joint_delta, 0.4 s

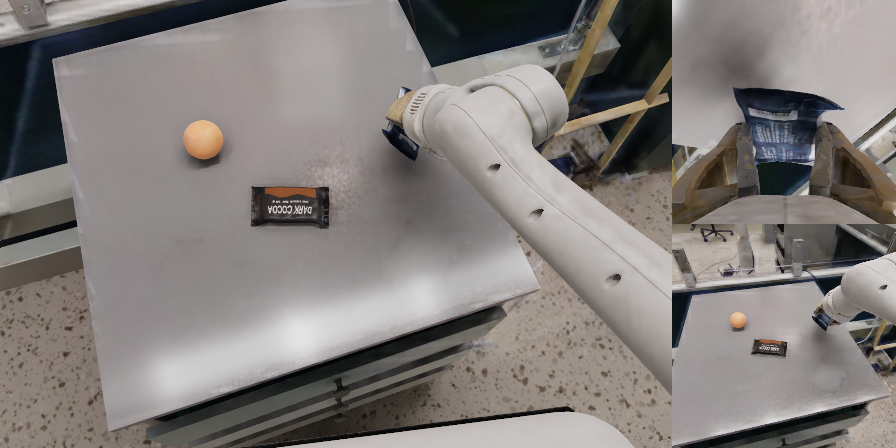R joints -16 13 41 83 -17 52 -118, 593 -151 70, 56 15 -81, 43 78 45, 49. Camera 154 4 740, 40 -4 -91, -12 -99 -1

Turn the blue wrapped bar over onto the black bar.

R396538548488734390606457
